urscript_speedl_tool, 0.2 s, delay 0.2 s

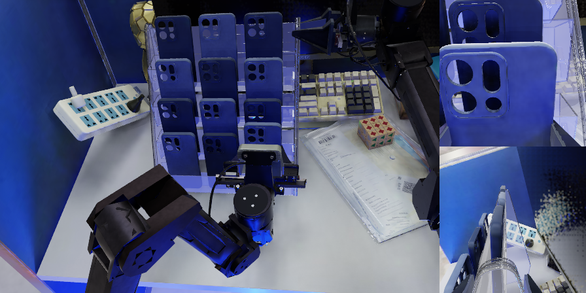R 95 464 694, -99 -5 15, 13 30 94, 41. L 8 635 546, 13 -3 99, 99 3 -13, 71. Camera 766, -9 74 66, 99 12 0

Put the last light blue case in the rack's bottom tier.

speedl(in_tool([0.000, 0.000, 0.000, 0.00, 0.00, 0.00]), a=5) # right
rq_move(181) # right
speedl(in_tool([-0.044, 0.002, 0.003, 0.03, -0.05, 0.02]), a=5) # left
rq_move(86) # left
